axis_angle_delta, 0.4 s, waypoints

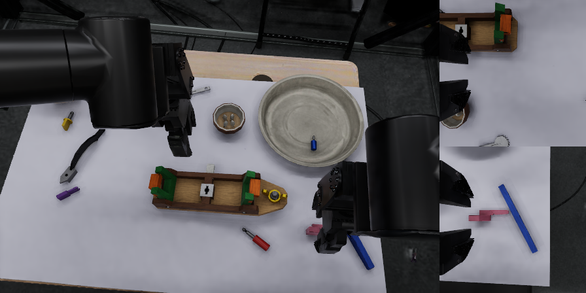R 306 -158 88, -1 0 -100, -100 -1 1, 34. L 451 107 127, 0 -14 -99, 100 -2 0, 25. Camera 155 21 759, 41 3 -91, 7 -100 0

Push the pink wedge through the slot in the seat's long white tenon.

right position: -0.1 -0.1 -3.6; rotation: -0.06 0.81 -0.59 0.8; gripper: 2.6
left position: 0.0 0.0 0.0; gripper: 2.5
